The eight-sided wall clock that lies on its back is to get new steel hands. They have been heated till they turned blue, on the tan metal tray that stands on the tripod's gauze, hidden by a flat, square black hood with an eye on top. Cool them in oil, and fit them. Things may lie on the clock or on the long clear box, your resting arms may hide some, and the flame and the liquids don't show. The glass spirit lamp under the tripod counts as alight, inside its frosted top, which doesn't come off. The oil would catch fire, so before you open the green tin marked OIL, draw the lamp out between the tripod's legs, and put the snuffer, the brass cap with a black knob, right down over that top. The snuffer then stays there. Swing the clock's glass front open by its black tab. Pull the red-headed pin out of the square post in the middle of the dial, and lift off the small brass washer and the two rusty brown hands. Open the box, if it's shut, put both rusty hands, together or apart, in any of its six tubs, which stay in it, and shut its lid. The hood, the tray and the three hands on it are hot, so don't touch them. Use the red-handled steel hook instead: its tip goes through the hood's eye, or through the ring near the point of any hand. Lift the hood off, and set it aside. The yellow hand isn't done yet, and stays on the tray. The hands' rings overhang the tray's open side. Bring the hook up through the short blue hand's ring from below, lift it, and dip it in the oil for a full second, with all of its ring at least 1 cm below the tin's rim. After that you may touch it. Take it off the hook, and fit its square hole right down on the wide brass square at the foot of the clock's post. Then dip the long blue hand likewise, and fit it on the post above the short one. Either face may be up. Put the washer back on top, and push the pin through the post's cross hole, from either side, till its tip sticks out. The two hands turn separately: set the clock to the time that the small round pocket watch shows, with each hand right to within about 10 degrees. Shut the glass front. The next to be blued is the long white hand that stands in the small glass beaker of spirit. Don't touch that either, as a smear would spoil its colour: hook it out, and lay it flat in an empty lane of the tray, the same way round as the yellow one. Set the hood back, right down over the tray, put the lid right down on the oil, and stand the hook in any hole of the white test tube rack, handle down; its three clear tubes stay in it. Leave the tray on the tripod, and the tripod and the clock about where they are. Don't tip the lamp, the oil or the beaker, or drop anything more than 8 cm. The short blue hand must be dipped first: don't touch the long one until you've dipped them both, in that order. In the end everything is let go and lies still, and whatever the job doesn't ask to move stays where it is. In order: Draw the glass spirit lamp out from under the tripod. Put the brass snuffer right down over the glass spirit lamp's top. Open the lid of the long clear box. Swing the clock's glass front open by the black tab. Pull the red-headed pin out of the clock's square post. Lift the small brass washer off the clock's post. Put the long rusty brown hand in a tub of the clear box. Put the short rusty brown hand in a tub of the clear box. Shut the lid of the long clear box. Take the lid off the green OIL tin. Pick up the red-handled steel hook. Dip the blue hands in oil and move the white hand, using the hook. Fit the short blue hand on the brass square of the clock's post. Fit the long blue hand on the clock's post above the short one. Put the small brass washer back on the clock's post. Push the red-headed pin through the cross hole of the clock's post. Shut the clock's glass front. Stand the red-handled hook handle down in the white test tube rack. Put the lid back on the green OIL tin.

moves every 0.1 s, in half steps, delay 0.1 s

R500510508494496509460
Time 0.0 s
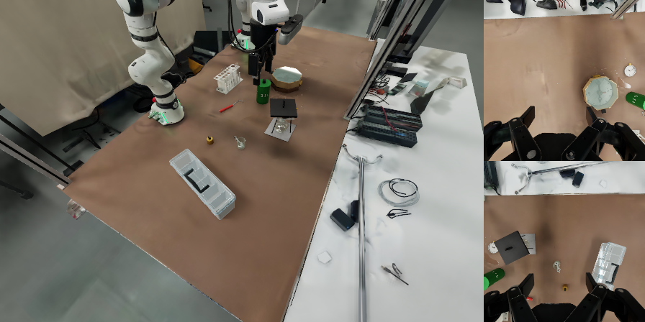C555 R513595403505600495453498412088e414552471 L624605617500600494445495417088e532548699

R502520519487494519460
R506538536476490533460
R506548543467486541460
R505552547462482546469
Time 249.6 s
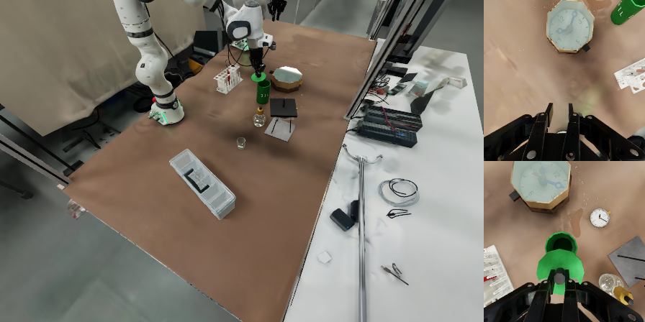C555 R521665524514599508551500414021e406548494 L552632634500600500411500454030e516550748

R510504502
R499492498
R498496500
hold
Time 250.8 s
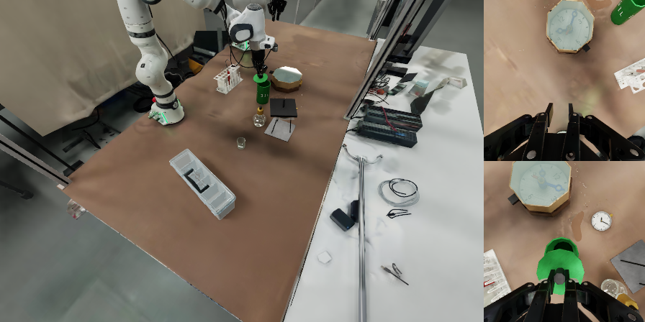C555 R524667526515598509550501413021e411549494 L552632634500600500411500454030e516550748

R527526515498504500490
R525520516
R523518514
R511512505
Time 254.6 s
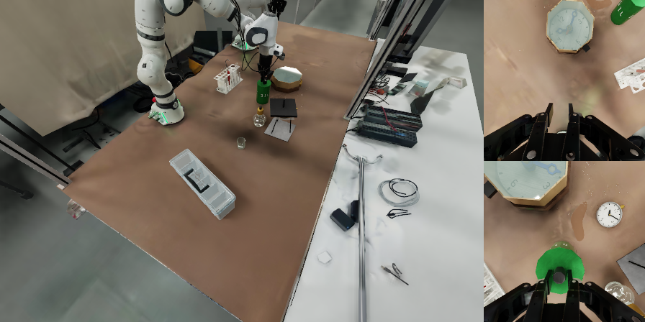C555 R529679528499600499548500412039e428557496 L552632634500600500411500454030e516550748

R505492503502498499505
R501496502
R500476502
R499454504
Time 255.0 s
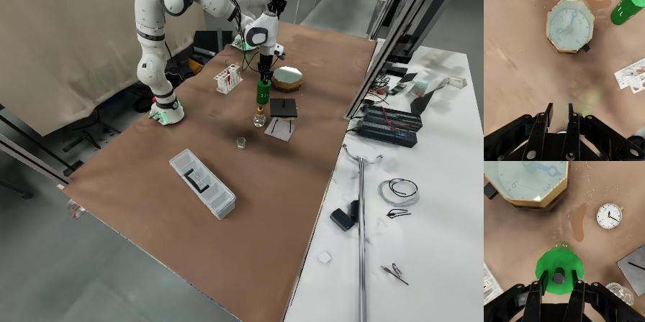C555 R530678528500600500548500412044e427557495 L552632634500600500411500454030e516550748

R499420504
R497404503
R500406502
R498416501
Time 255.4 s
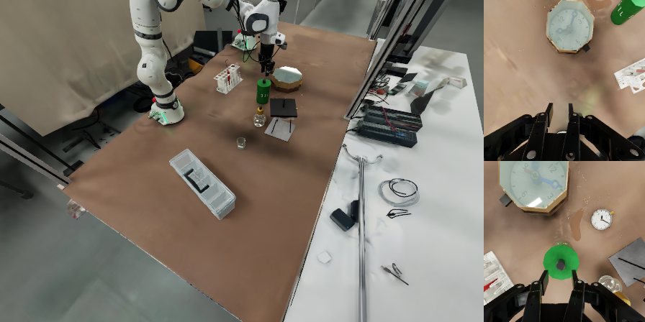C555 R530660529500600500548500412044e422554495 L552632634500600500411500454030e516550748

R500442502
R500456502
R500480502
R500492502
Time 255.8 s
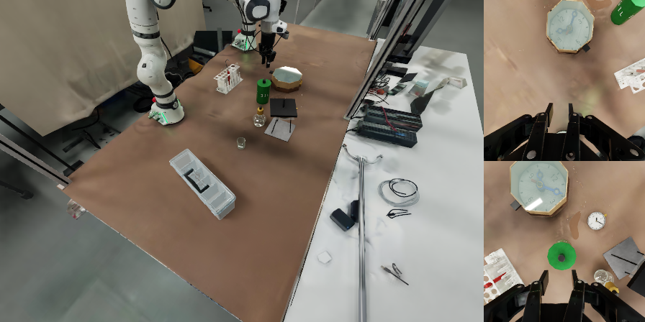C555 R530650528500600500548500412044e419552495 L552632634500600500411500454030e516550748

hold
R501498504
R501496504
hold
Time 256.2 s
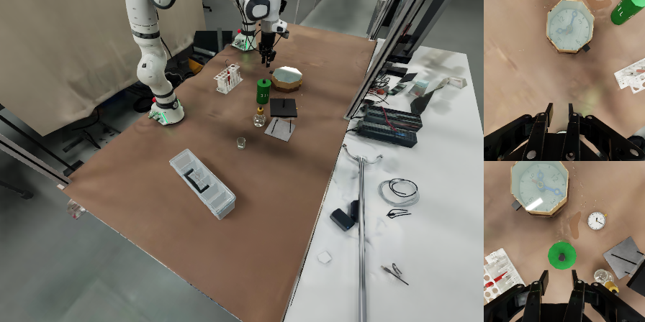C555 R530651529500600500548500413044e419552495 L552632634500600500411500454030e516550748

hold
hold
hold
hold
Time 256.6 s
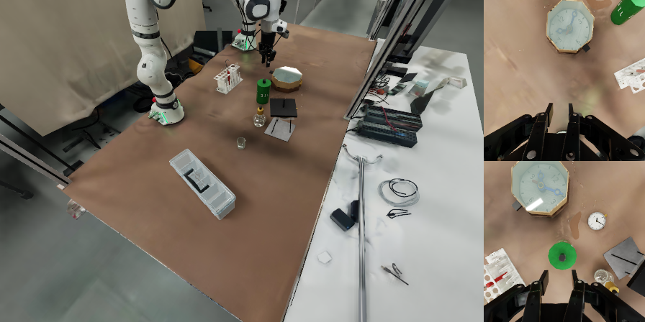C555 R530650529500600500548500413044e418552495 L552632634500600500411500454030e516550748

hold
hold
hold
hold
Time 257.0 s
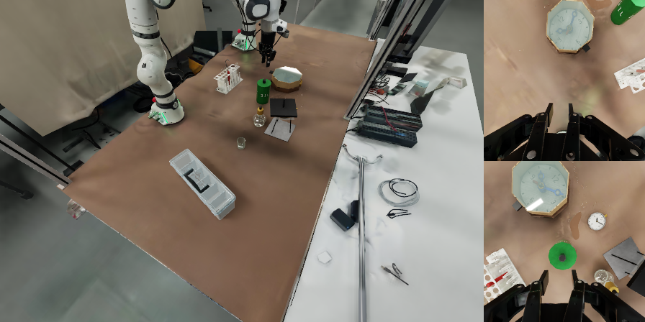C555 R530650529500600500548500413044e418552495 L552632634500600500411500454030e516550748

hold
hold
hold
hold
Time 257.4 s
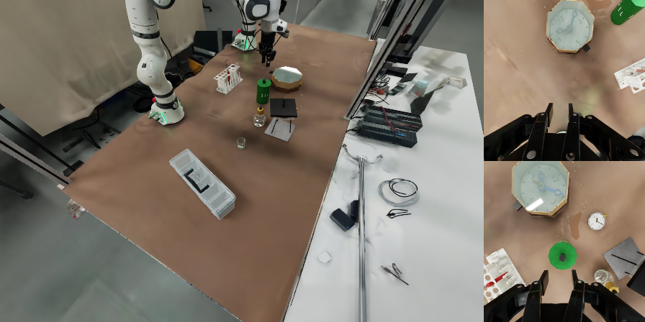C555 R530650529500600500548500413044e418552495 L552632634500600500411500454030e516550748

done
